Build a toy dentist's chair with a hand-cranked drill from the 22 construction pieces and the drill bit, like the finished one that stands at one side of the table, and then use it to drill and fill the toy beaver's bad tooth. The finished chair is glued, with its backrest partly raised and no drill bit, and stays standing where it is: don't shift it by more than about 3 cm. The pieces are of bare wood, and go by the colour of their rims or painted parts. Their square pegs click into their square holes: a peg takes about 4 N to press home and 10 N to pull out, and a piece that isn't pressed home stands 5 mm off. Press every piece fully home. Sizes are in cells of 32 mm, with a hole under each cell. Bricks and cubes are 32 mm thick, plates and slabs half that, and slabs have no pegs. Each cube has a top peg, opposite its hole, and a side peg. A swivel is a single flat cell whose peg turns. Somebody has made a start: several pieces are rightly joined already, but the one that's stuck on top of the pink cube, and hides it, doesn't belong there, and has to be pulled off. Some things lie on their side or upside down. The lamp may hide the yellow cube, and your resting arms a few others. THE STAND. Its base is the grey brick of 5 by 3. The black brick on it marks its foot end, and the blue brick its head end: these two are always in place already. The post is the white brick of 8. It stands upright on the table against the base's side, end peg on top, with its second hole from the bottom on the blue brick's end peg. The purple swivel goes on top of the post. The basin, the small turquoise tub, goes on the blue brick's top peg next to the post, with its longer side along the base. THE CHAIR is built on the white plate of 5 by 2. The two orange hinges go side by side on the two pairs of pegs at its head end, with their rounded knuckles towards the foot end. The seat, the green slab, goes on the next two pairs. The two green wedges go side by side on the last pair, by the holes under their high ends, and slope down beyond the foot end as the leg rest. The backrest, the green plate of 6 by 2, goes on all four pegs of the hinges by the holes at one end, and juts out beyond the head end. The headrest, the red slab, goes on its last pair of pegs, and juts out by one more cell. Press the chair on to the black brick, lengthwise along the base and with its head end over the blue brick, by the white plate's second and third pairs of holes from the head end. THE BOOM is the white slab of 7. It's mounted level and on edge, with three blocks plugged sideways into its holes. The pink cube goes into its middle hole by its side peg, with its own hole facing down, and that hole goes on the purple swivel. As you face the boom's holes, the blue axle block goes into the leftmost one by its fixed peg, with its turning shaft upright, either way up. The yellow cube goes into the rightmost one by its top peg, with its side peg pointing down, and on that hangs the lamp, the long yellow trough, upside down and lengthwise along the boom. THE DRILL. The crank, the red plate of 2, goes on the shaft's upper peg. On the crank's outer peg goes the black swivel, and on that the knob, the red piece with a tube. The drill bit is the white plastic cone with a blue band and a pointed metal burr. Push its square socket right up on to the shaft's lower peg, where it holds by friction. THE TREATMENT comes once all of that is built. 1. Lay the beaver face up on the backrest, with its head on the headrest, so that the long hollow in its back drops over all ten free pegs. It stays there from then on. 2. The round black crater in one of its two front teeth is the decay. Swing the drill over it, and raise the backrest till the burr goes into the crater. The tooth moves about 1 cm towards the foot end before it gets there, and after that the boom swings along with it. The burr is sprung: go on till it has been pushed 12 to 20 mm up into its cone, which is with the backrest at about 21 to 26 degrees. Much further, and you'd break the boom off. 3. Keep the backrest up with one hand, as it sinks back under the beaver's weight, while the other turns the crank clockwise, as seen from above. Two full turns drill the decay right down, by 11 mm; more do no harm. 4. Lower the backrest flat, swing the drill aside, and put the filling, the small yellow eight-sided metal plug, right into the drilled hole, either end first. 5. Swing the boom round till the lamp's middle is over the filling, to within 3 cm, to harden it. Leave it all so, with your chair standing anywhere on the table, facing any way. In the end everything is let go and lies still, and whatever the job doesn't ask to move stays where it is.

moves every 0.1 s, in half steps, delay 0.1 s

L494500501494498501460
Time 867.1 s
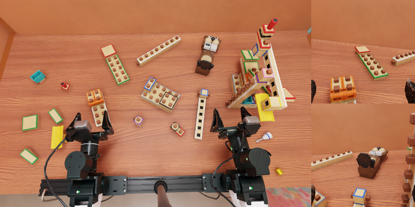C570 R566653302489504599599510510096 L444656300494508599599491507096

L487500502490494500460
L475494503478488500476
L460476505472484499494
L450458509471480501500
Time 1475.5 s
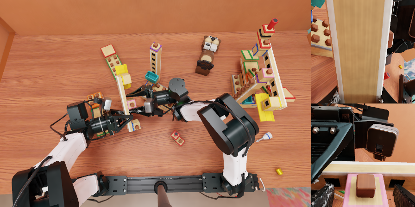C570 R474662311402500482487430570057 L477669301592519534537429440031

L503496494
L501496494
L501496494
L503496494
L503496494
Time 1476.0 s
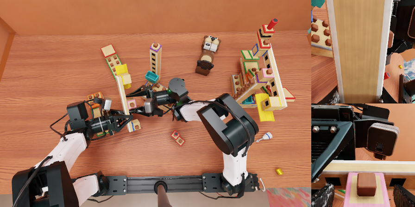C570 R474662311402500482487430571057 L477669301592519534537429440031

L503496494
R502498500 L503496494
R506498501 L503496494
R524500504 L501496494
R541500508 L501496494
R558502515494504497488 L503496494
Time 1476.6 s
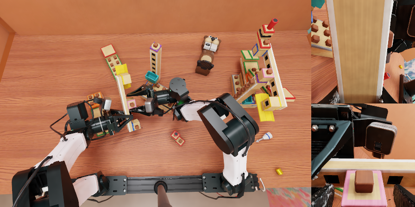C570 R476662312401500483488430570057 L477669301592519534537429440031

R566502514491504496488 L503496494
R558492525483510495495 L507482497503504496490
R549480534477518494500 L510466500503506493490
R538468536472522495500 L519438506495506493490
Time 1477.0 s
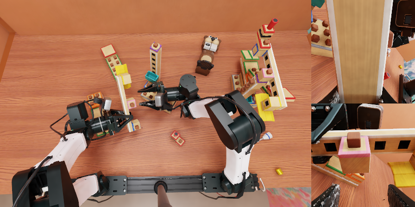C570 R485665319400502490491435575046 L477669301592519534537428441031

R534462537472528495500 L530414512487506492490
R525468527478522496500 L526420513491504492490
R524472525478522496500 L525422509485502493490
R526476525478522498500 L530422504477500492490
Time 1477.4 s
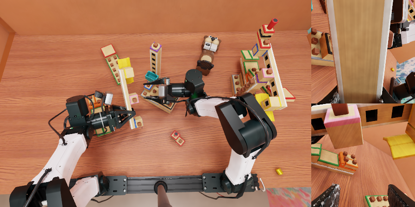C570 R490662325400505502499446584046 L481660302593518531534425444031

R527474528478524498500 L531408506479500492490
R532474526476526498500 L532400502479498490490
R532474524476526498500 L533402496478496490490
R532472522478526498500 L532404492478496490490
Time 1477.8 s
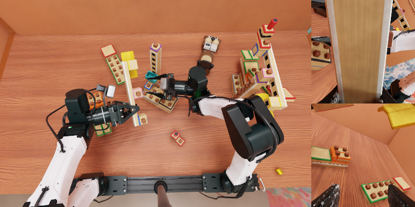C570 R493661330401509513508457590046 L486648302594518529531418452031

R534472523476526498500 L531402496476496487490
R536474523476528498500 L532402502476496487490
R537472521478526500500 L530408504476496487490
R535464521479526502500 L532408512478496486490
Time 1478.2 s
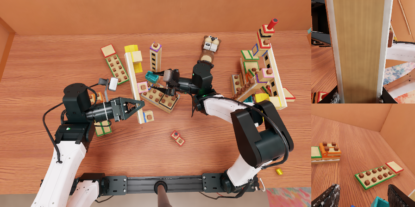C570 R498659335404514525520468593046 L491635302595517528527411462031

R537458521477528502500 L533406518479494484490
R535452521479528504500 L534408525479494484490
R540432528478532506500 L541402532471496480490
R545418533476536510500 L550394538466496475490
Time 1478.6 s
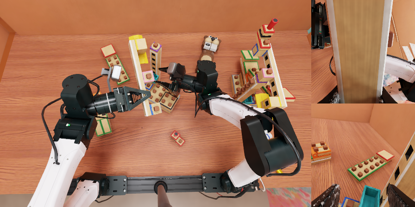C570 R503657338409519536532481593046 L497622305596512527520406471031

R550398536477540512500 L555394535462496475490
R552384536481542517500 L551404532458496474490
R556384529481542517500 L544422527462496477490
R559390523478542518500 L536432523467496480490
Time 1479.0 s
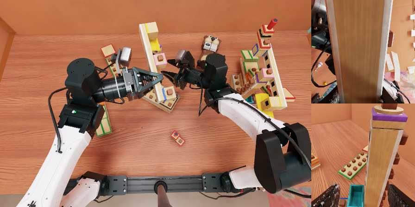C570 R511647343417524550551497586046 L505608310597505524509401487031

R542416514487530516500 L522452514478496486490
R543414508489532516500 L513458508488496490490
R550416503485534517500 L509464504495496493490
R542422502491528515500 L507466503501498494490
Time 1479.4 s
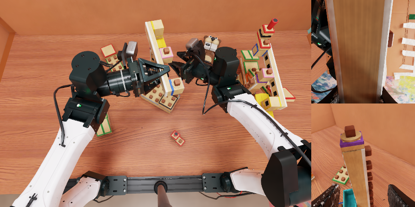C570 R518638346425527561565510575046 L509603312597503524503400501031

R547406499495530517500 L506470501503498494490
R552408492488534518500 L504474501505498497490
R544422492493528515500 L502476500505498497490
R549410487497530518500 L504476501507498497490
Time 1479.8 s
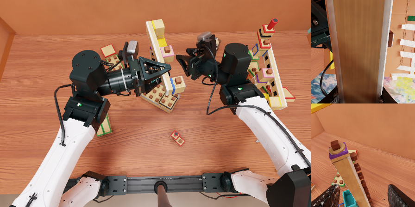C570 R525630346434529569575521563046 L509602312597502524502400503031

R555414480492534519500 L504476501507498497490
R548426483495528517500 L502476500507498497490
R551414479499530518500 L502476500507498497490
R557418470492534519500 L502474498507498497490
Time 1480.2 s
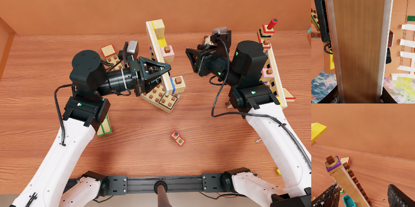C570 R532622344443530577582529549046 L509602313597502524502400503031

R548428472495528517500 L502476500507498497490
R553416467500532520500 L502474500507498497490
R558422460498534522500 L502474500507498497490
R550434463499530518500 L502474498507498497490
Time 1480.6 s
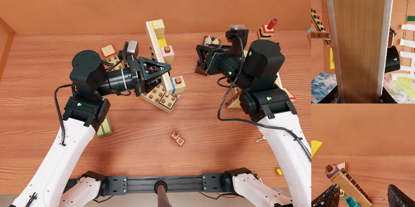C570 R539616340453532582586538534046 L509602313597502524502400503031

R552424461502530521500 L502476500507498497490
R557426454500532522500 L502476500507498497490
R550436459501528518500 L502476498507498497490
R548426460508526520500 L502476500507498497490
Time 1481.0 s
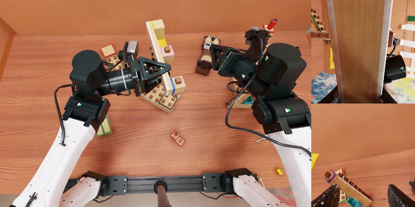C570 R547609334464533587587547518046 L509602313597502524502400503031

R547432464512524521500 L502476500507498497490
R547438464510524520500 L504476499507498497490
R532450469509516516500 L502476500507498497490
R525454474510514514500 L502476500507498497490
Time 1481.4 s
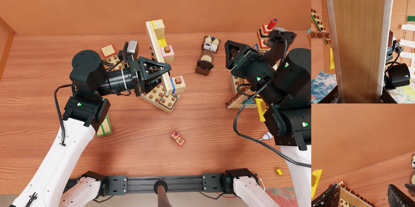C570 R554601330473527592584554509046 L509602313597502524501400504031

R523458476510512512500 L502476498507498497490
R525456476510510512500 L502476500509498498490
R523456476510510510500 L502476500509498498490
R517458477511508508500 L502476500509498498490
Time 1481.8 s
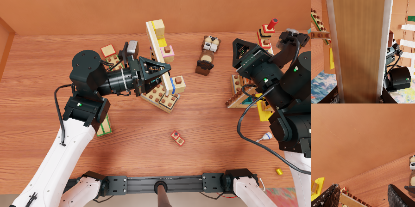C570 R557598329477524594581558505046 L509602313597502524501400504031

R515462476511506508500 L502476498509498498490
R517462477511506508500 L502476500507498497490
R517462477511506508500 L502478498507498497490
R510466479509504506500 L502478498507498497490
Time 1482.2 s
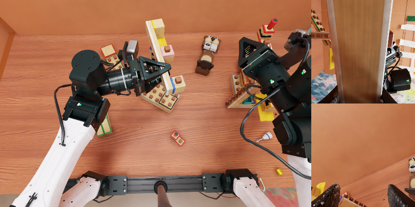C570 R560596327480521596580560503046 L509602313597502524501400503031

R506468481509502504500 L502480498507498497490
R503470482507502503500 L502482498
R503472484508502501500 L502482498
R503472484508502501500 L502484498
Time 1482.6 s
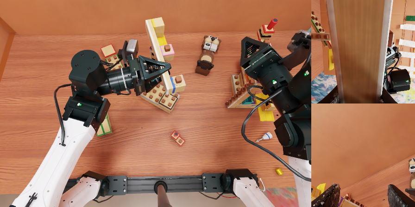C570 R560595327481521596579562503046 L509601313597501524501400502031

R503474484508500501500 L502484498
R501474484508500501500 L502484498
R501474484508500501500 L502484498
R501474484508500501500 L502484498
R499474484508500501500 L502486498
